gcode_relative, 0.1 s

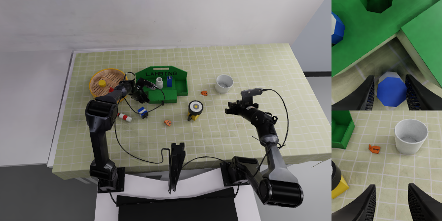R 269 -291 190, 73 13 -67, 16 -99 -1, 34. L 421 153 23, 28 -20 -94, -58 -81 0, 33. Camera -196 48 991, 48 -2 -88, -5 -100 0

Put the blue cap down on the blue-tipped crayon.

T1 G91 G1 X0.0 Y0.0 Z0.0 A0.0 B0.0 C0.0 S35.3
T2 G91 G1 X0.0 Y0.0 Z0.0 A0.0 B0.0 C0.0 S0.0
